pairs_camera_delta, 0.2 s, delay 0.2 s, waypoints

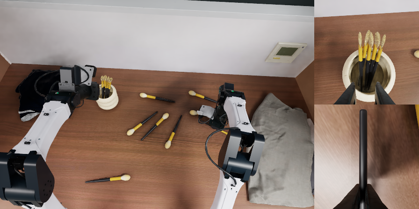R 266 102 946, -4 52 85, 47 -74 47, 6. L -262 -74 850, 15 -25 96, 98 13 -12, 21. Camera 903, 2 -47 -88

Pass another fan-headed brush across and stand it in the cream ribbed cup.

R: position x=-43 y=-47 z=-54 rotation rx=-0.2 ry=+10.5 rz=+27.5 grip=-6 | L: position x=+34 y=+45 z=-39 rotation rx=+7.3 ry=+7.4 rz=-14.8 grip=+10
